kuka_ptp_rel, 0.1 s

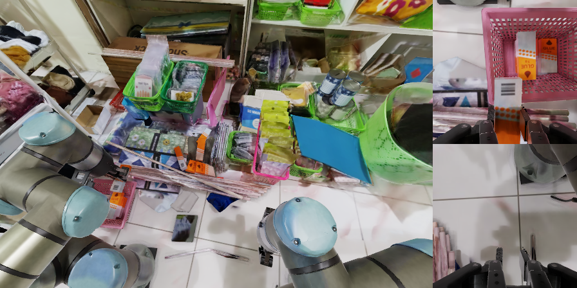R joints 110 -138 139 -93 -90 -59, 122 -118 176, 0 0 -100, -99 17 0, 24. L joints 73 -126 137 -103 -88 -12, 272 370 173, 4 3 -100, 7 100 3, 32. Camera 81 -1 757, 51 6 -86, 8 -100 -2

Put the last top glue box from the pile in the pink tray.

R: GRIP(23.6)
L: PTP_REL {A1 5.92, A2 -0.34, A3 0.21, A4 0.34, A5 -0.49, A6 5.35}
L: GRIP(32.0)
